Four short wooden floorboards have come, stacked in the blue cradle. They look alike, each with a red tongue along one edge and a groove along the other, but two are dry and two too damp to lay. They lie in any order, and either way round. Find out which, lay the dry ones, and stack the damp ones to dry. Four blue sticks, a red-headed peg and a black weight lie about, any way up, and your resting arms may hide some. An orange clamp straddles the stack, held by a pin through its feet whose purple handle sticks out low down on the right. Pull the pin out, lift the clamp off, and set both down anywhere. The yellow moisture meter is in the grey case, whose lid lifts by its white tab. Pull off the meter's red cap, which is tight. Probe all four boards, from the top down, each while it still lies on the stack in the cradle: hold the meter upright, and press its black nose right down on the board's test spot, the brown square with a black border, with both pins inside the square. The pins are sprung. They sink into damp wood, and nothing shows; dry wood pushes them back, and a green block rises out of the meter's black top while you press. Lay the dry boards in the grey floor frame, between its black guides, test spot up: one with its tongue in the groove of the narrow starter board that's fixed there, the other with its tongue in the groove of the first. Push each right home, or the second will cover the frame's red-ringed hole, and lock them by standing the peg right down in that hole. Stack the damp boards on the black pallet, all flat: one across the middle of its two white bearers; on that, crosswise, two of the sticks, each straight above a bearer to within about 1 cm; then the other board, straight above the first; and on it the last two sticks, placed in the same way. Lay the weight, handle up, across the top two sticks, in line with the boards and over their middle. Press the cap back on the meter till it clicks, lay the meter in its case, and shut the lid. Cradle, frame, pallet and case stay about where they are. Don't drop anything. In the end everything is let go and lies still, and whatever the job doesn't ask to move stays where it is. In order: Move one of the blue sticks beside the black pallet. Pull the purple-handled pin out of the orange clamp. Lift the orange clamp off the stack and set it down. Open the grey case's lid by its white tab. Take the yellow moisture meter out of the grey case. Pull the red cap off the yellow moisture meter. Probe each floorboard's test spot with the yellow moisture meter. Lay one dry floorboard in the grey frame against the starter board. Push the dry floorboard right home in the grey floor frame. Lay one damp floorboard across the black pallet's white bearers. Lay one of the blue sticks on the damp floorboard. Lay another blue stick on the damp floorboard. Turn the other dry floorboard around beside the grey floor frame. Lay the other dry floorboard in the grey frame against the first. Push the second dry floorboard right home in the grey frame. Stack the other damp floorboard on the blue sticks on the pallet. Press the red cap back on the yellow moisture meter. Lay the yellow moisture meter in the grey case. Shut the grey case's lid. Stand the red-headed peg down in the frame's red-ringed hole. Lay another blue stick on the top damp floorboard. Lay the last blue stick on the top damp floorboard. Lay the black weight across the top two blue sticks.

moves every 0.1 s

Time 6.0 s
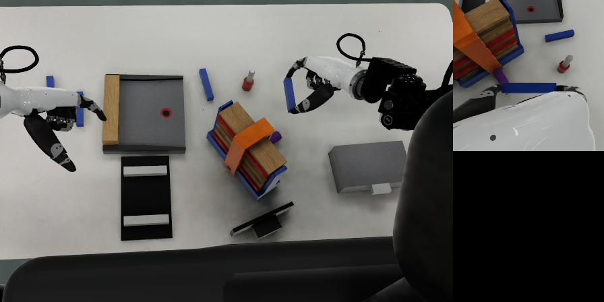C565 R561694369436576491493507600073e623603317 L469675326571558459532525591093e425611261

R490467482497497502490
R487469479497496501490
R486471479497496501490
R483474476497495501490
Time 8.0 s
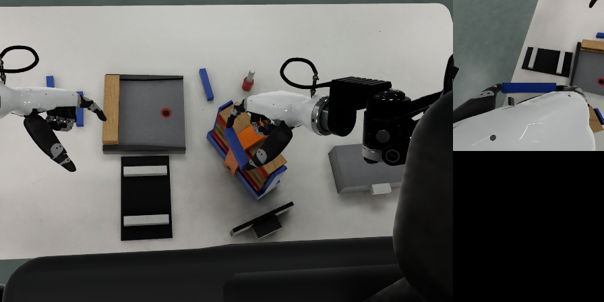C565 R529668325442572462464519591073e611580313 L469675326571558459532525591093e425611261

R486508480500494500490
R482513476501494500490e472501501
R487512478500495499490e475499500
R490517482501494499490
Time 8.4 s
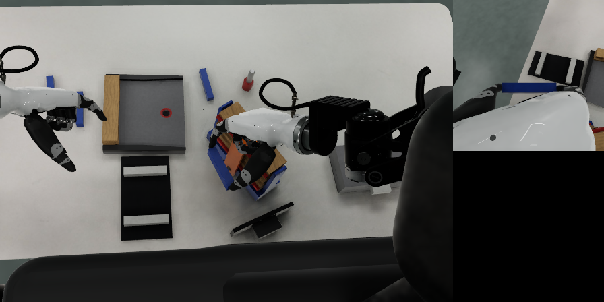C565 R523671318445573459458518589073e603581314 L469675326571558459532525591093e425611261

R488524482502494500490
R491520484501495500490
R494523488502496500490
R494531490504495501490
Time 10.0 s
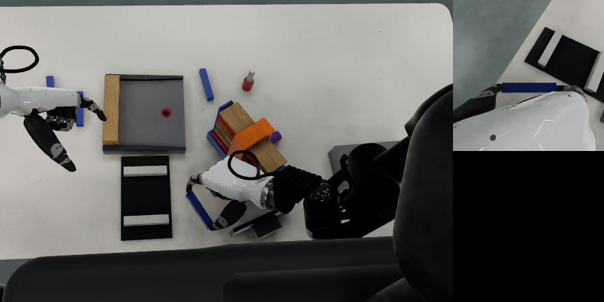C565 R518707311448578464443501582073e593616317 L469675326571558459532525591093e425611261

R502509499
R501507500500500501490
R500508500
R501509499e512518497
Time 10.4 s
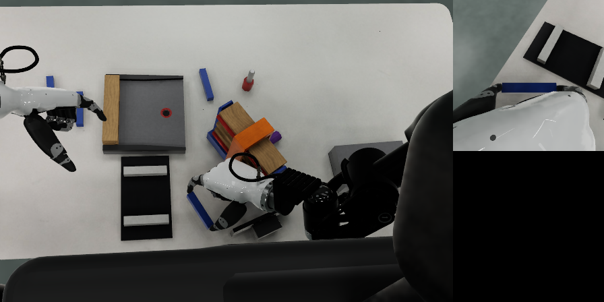C565 R518710311448578464443500582073e596621317 L469675326571558459532525591093e425611261

R500508498501499500490e514520496
R502508500
R501504499
R500502499e504505499
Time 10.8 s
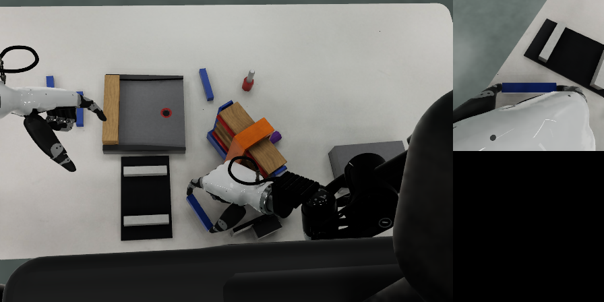C565 R519712311448578465443499582073e599625316 L469675326571558459532525591093e425611261

Re503505499
hold
hold
hold
R500504500
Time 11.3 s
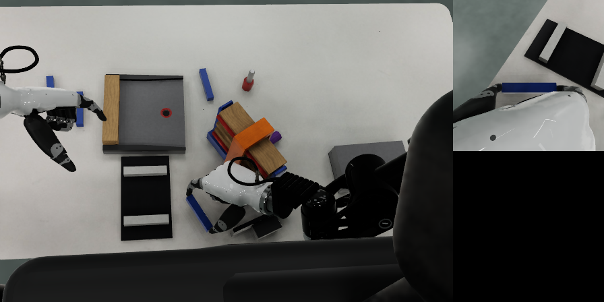C565 R519712311448578465443499582073e600627316 L469675326571558459532525591093e425611261

R500507500500500501490
R499510498e509519494
R499513497e511523492
R501511500
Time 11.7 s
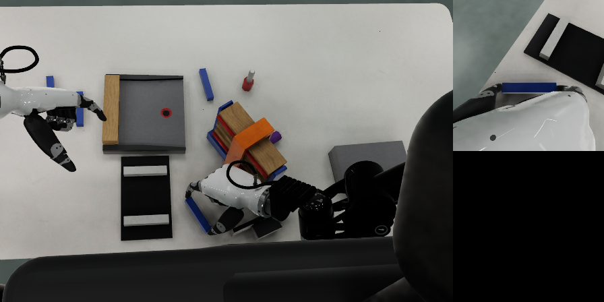C565 R519716311447577465443499582073e602632314 L469675326571558459532525591093e425611261

R501506500
R499502499500500501525
R499500498500500501525e505507497
R500500498500500500520e505506497
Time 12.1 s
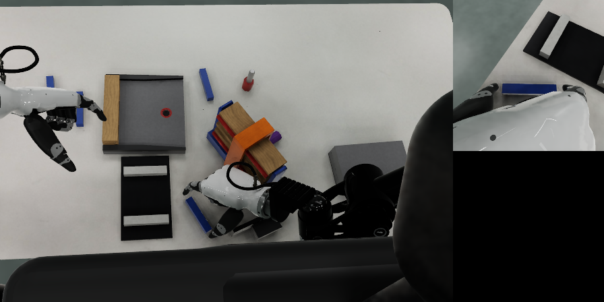C565 R518717311447577465443498582086e603634313 L469675326571558459532525591093e425611261

R501501499500501500505
hold
hold
hold
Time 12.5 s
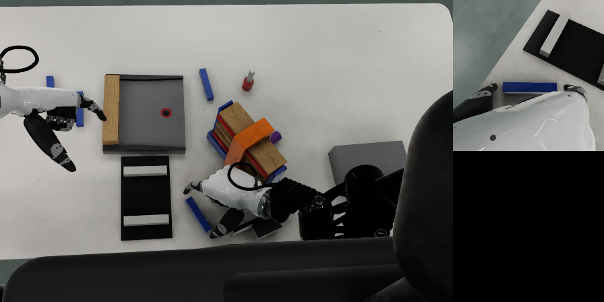C565 R519717311447577466444498583088e604635313 L469675326571558459532525591093e425611261

R499496499
R499492500
R500484502
R501479503e511492504
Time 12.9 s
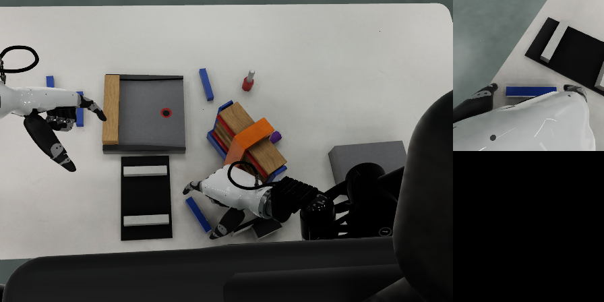C565 R518714310447577465444498583088e604633313 L469675326571558459532525591093e425611261

R501482503e511496502
R501489503
R501495502
R501497502
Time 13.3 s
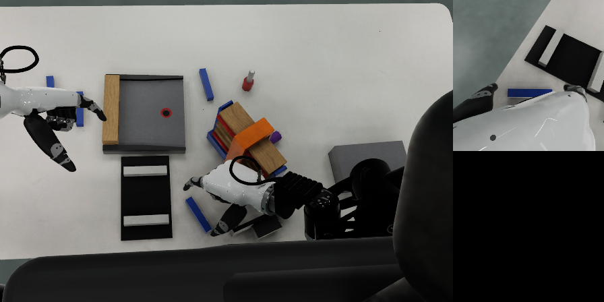C565 R518709310446577465444498583088e607632314 L469675326571558459532525591093e425611261

R501499502
R501500503
R501500503
R501500503
R500500502
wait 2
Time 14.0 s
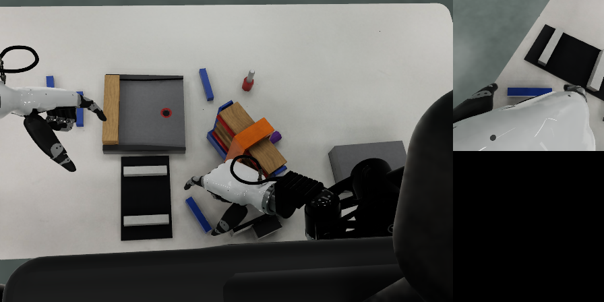C565 R519709311446577466444498583088e607631314 L469675326571558459532525591093e425611261

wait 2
R498494502e500495502
R494478505501498501500e498483507
R488458505501496502500e497468511
R484441503503493502500e496456512
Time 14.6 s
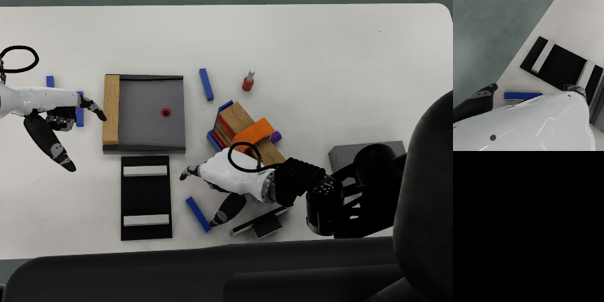C565 R515697312447577464441497581088e606622317 L469675326571558459532525591093e425611261

R484431496504491502500e495447510
R488430487505490501500e494442506
R493435479506488500500e495443501
R497445475506488499500e496449496
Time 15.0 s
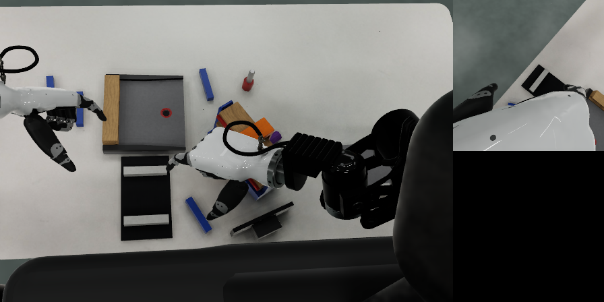C565 R511670306452579461430492571088e604601319 L469675326571558459532525591093e425611261

R501460478506490498500e497460494
R502477485504494498500e498476495
R502491493e500490498
R501498498
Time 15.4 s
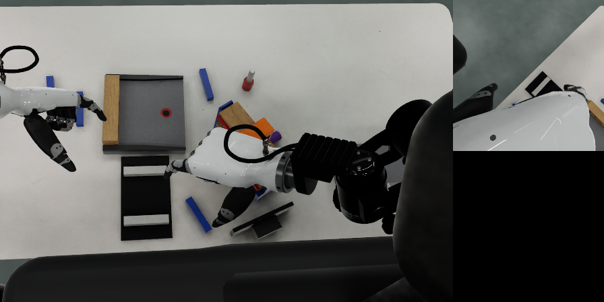C565 R511662301456582462425490565088e604592318 L469675326571558459532525591093e425611261

hold
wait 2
R503503514501502501500e508502501
R515510552505507504500e526507501
R540523594510513503500e547513499
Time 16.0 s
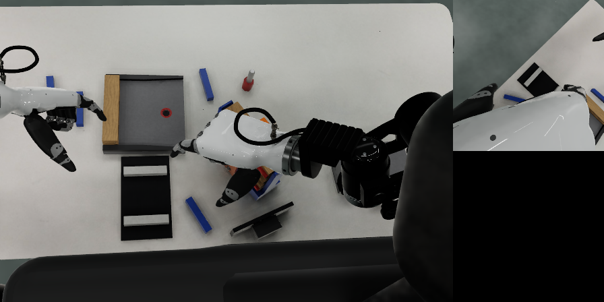C565 R513663309453581466427485566088e607593318 L469675326571558459532525591093e425611261

R574540611512516498500e560517494
R601553598511515493500e561517487
R607555568508511489500e552514484
R578540535504506490500e533509487
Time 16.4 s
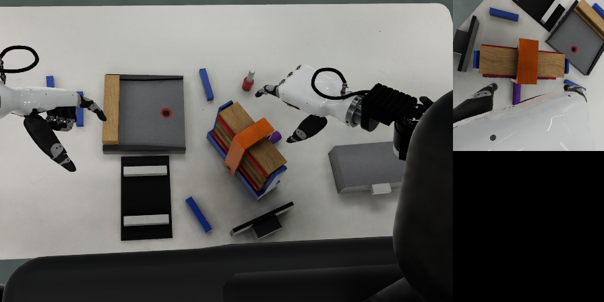C565 R552683349457590490437479575088e631599313 L469675326571558459532525591093e425611261

R535517512501503495500e514504494
R507504501
hold
R500502499
R500502499
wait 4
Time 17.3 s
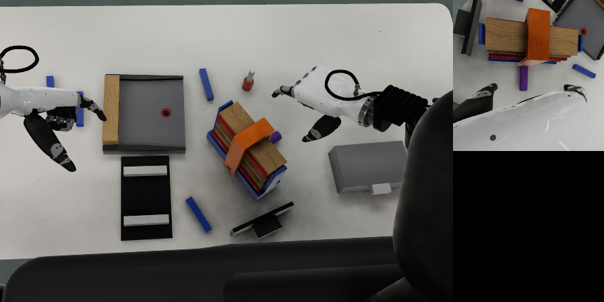C565 R557685351460591491438480576088e634600312 L469675326571558459532525591093e425611261

R499505501499500499500e499505501
R496519504499499495500e494517504
R493535507498499490500e488532507
R493545507496501488500e484542506
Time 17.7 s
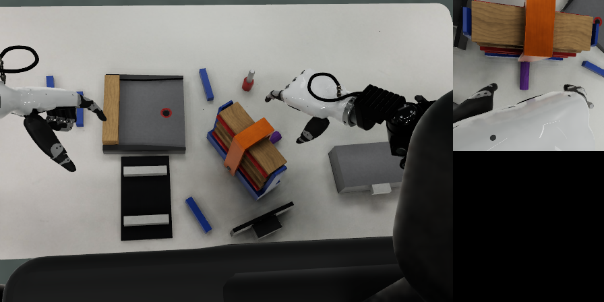C565 R556693353467594489436486575088e631606313 L469675326571558459532525591093e425611261

R494546504494503489500e483545503
R497541501494504491500e485540499
R499527499496503494500e490527498
R499512498498502498500e496512499
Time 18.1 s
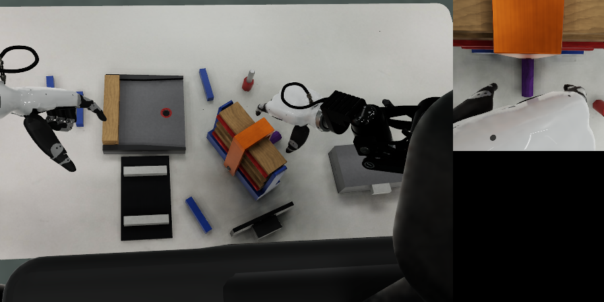C565 R555709354480597484438501578088e626622314 L469675326571558459532525591093e425611261

R499502500
hold
hold
hold
R500502500500500500485
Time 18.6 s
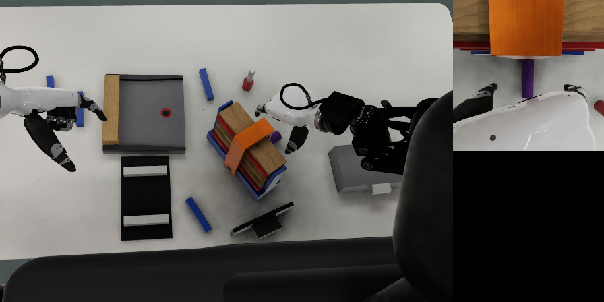C565 R555709354480597483439501579087e625623314 L469675326571558459532525591093e425611261

R500504500500500500485
R500507499500500500475
R500509499500500500482
R500511498499500499485
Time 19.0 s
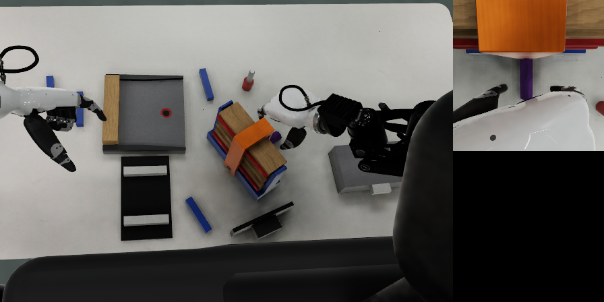C565 R555711354480597484439500579059e625624313 L469675326571558459532525591093e425611261

R500511498499500499492
R500510498
R501509499
R501507499
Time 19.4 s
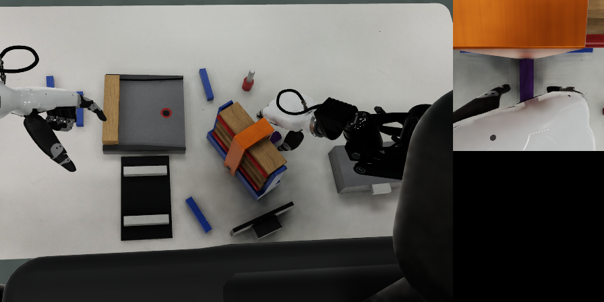C565 R555715354480597483439501579050e623626313 L469675326571558459532525591093e425611261

R500507499
R500508499
R500507498
R500504498500499500460
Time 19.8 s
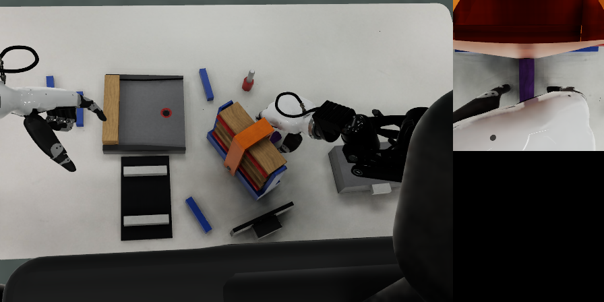C565 R555718354480597483439501579036e623628313 L469675326571558459532525591093e425611261

R500502499500499500460
R501501499500500500483
R500501499500500500487
R500501499500500500487
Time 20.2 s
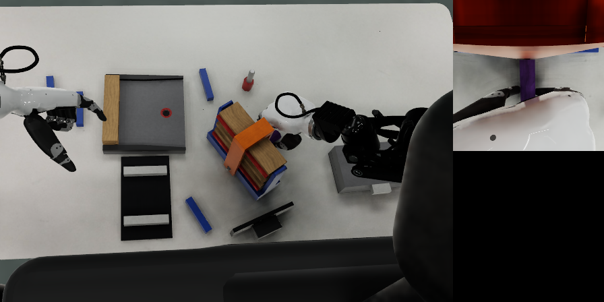C565 R555718354480597483439501579018e623628313 L469675326571558459532525591093e425611261

R500501499500500500487
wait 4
R505500503
R510500507
R521501516
R530500523
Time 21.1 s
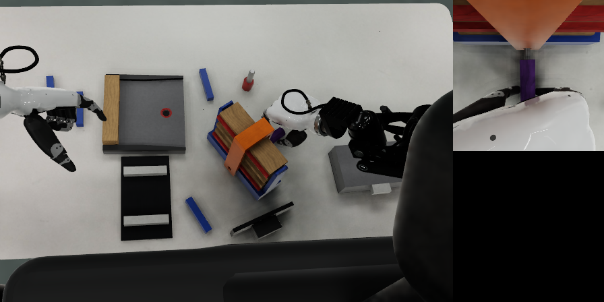C565 R559718357479596482438501578018e624627313 L469675326571558459532525591093e425611261

R523500518
R521499517
R524499519
R522499518
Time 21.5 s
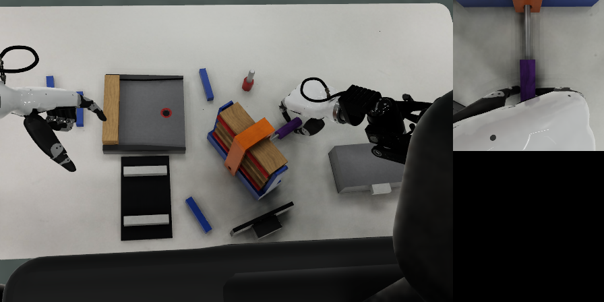C565 R567718363480596483438501579018e627626312 L469675326571558459532525591093e425611261

R517499514
R516499513
R514499511
R506500505
